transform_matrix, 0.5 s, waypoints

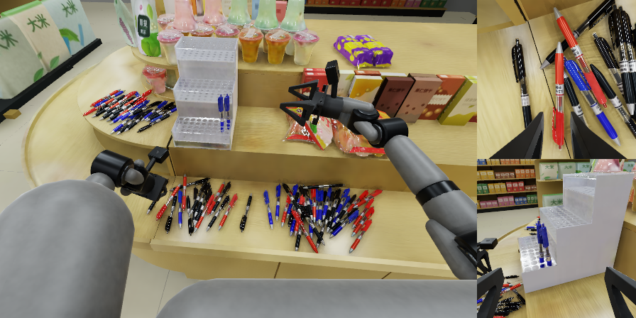R 624 -74 323, 38 93 0, 93 -38 -1, 89. L 492 295 81, 40 -16 -90, -37 -93 0, 24. Base. Camera 65 59 661, 70 0 -72, 0 -100 0
right matrix: 0.014 0.926 0.378 0.624 -0.004 -0.378 0.926 -0.074 1.000 -0.014 -0.002 0.323; gripper: 0.089
left matrix: 0.836 -0.371 0.404 0.492 -0.333 -0.929 -0.165 0.295 0.436 0.003 -0.900 0.081; gripper: 0.024
base: 0.000 0.000 0.000

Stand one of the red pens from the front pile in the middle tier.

right matrix: 0.027 0.924 0.383 0.624 0.000 -0.383 0.924 -0.074 1.000 -0.024 -0.010 0.323
left matrix: 0.836 -0.371 0.404 0.494 -0.333 -0.929 -0.165 0.299 0.436 0.003 -0.900 0.071
